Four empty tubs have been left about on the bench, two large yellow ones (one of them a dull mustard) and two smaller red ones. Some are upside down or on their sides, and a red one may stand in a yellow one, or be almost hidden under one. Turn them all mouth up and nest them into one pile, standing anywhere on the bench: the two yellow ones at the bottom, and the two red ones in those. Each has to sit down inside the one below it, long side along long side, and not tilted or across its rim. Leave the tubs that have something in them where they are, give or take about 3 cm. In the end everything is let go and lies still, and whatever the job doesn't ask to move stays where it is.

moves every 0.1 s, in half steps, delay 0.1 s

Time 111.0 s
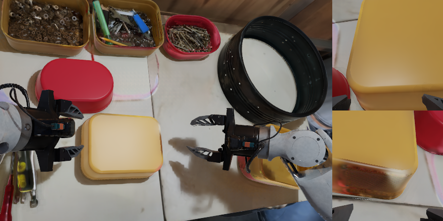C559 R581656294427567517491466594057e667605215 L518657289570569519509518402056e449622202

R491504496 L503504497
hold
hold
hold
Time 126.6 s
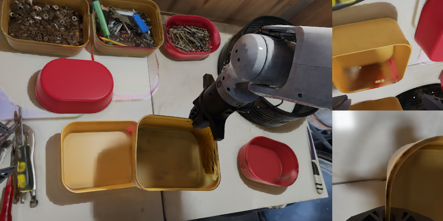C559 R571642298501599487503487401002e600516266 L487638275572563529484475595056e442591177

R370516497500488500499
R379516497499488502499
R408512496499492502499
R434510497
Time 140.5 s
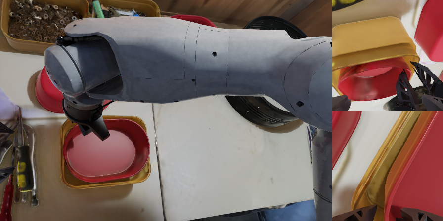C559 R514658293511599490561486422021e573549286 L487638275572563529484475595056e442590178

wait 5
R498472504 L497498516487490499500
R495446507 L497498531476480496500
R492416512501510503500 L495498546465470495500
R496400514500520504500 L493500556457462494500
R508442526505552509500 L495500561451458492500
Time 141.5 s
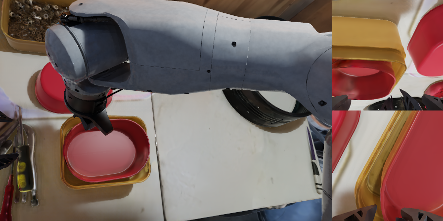C559 R514645294510599488557485419021e576545285 L487638282569567528466497594056e438587186

R520492533509580510500 L494502563447454492500
R532516527502586510500 L492506562446450494500
R527518523498586510500e563504517 L493508560448448494500
R527518523493588510506e538474493 L493510556447448496495
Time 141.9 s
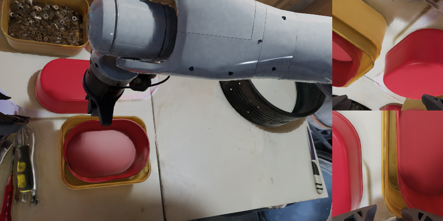C559 R517642300496599491505491401021e590544289 L486638295565572524436534569056e433580202

R535516540496600509506e525452478 L492512553447448496495
R544518548493610510506e528452477 L492512549449446497500
R549520552490618509500e530460481 L491518544449444497500
R553520554483620508500e536474488 L488518543445436500500
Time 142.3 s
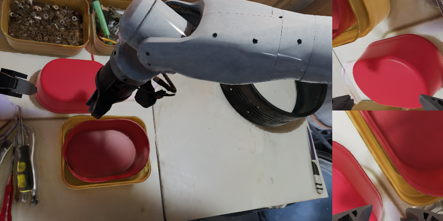C559 R519645303483598490461484409028e594540288 L486639305561577521421554530052e432573215

R552520550481616509500e544488495 L488522543441430500500e527410586
R548520545477606512505 L491526540436424500500e541398595
R540520533475588513505 L483532538433418503500e551398597
R533518530472584514505 L479536532432412505495e557412593
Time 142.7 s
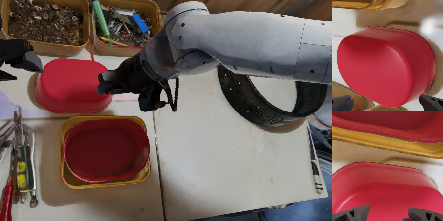C559 R527648314466594496409466477032e604538287 L487642313556581518422559477052e436560229

R533520530470582513500 L481538529432412505495e560430588
R531520529465580515505 L484538521437412505500e554450576
R532520527462580516500e567548512 L488540517443416505500e547472567
R532520532460578515500e568554508 L494538508452428505500
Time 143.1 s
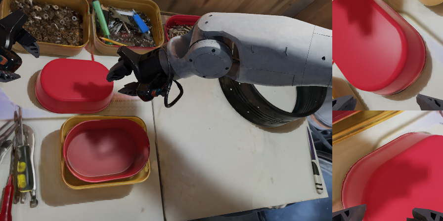C559 R533651321454589499419459542038e614544289 L486647319547588513454537419047e445549244

R525516528456578520500 L498536505461438505500
R525516528459572519505 L498532504467444505500
R524516526460564517505 L501528503472448505500
R518512519468548512500 L502520501479460504500
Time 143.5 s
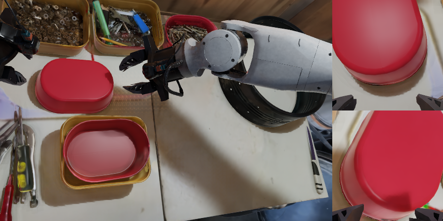C559 R538654327442582501462472588042e626553290 L485654321539592507498509400047e450547252

R513510515478532510500 L502516501484472502500
R506504507489516506500 L500508500493486501500
R503502503
hold
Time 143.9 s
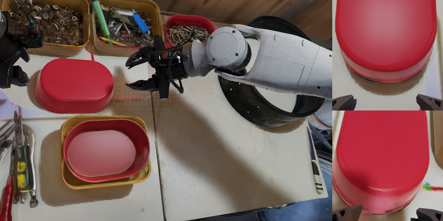C559 R540656329438579503482483597043e630558290 L485657321537593505515500401047e452548255

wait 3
R496524498 L502526501
R495548498 L505550502498502499500
R494578493 L509576500
R492592492 L510588502
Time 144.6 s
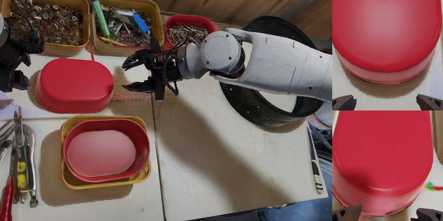C559 R539660330438578503483482597043e629560291 L486662321537593505514500401047e452551257

R493582490e454530521 L510578498
R494564493e453516516 L507558499
R501534498 L504528502
R503512497 L502510501
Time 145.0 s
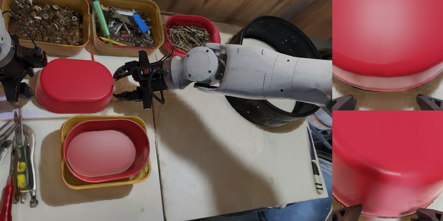C559 R537676329438578503483483597043e621567295 L488677321537593504514499401047e455559263

L502500505
hold
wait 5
R492500499 L509500500
R485500500 L517500501
